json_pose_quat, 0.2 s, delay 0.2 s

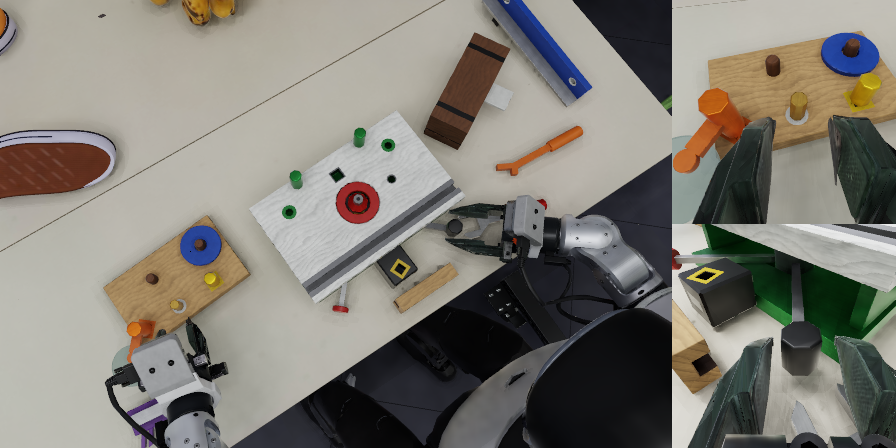R 213 -119 29, 69 67 -26, 69 -72 -1, 36. L 315 257 70, 84 -21 -51, -24 -97 0, 30. Camera 164 128 771, 20 -15 -97, -59 -81 1
{"right": {"position": [0.213, -0.119, 0.029], "rotation": [0.231, -0.737, -0.294, -0.563], "gripper": 0.036}, "left": {"position": [0.315, 0.257, 0.070], "rotation": [0.061, 0.862, -0.105, 0.492], "gripper": 0.030}}

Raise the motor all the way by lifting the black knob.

{"right": {"position": [0.213, -0.117, 0.030], "rotation": [0.234, -0.734, -0.297, -0.564], "gripper": 0.000}, "left": {"rotation": [0.060, 0.862, -0.105, 0.492]}}
